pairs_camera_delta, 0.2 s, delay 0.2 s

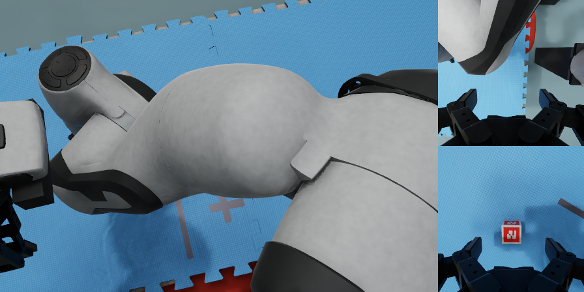R -191 12 890, 0 33 94, 68 69 -25, 85. L -223 73 532, 2 36 93, 24 91 -35, 85. Camera 925, 0 -34 -94

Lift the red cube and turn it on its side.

R: position x=+0 y=+2 z=+8 rotation rx=-0.1 ry=-0.1 rz=-0.5 grip=-25
